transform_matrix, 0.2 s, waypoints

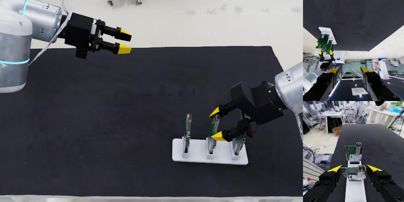R 507 -163 141, 9 70 -71, 99 -12 1, 63. L 718 73 280, 0 -93 -36, 100 0 0, 50. Camera 110 12 696, 67 0 -74, -4 -100 -3
right matrix: 0.081 0.993 0.088 0.507 0.703 -0.119 0.701 -0.163 0.706 0.005 -0.708 0.141; gripper: 0.063
left matrix: 0.002 1.000 0.000 0.718 0.364 0.000 -0.931 0.073 -0.931 0.002 -0.364 0.280; gripper: 0.050

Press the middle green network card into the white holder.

right matrix: 0.083 0.993 0.085 0.508 0.703 -0.119 0.701 -0.162 0.707 0.002 -0.708 0.137; gripper: 0.047
left matrix: 0.000 1.000 0.001 0.718 0.365 0.001 -0.931 0.073 -0.931 0.001 -0.365 0.280
